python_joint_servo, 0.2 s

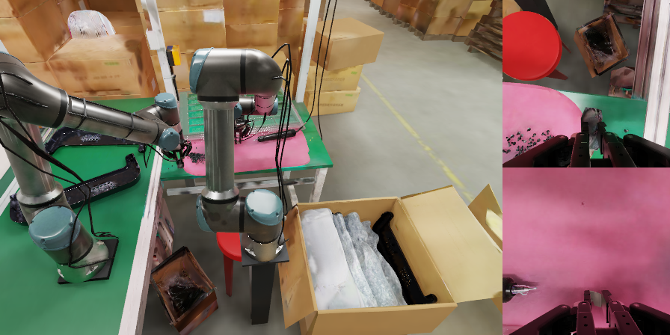R joints 81 -64 109 -135 -90 -17, 579 -262 800, 0 0 -100, -14 99 0, 18. L joints 39 -76 118 -131 -89 -58, 418 9 840, 1 2 -100, -13 99 1, 14. Camera -503 -207 1670, 71 -8 -70, -11 -99 0
right.servo_j([1.417, -1.117, 1.896, -2.353, -1.573, -0.294])
right.gripper.move(0.018)
left.servo_j([0.687, -1.331, 2.056, -2.293, -1.552, -1.015])
left.gripper.move(0.014)

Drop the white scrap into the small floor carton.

right.servo_j([1.418, -1.138, 1.885, -2.313, -1.573, -0.292])
right.gripper.move(0.000)
left.servo_j([0.463, -1.470, 2.141, -2.165, -1.445, -1.549])
left.gripper.move(0.000)
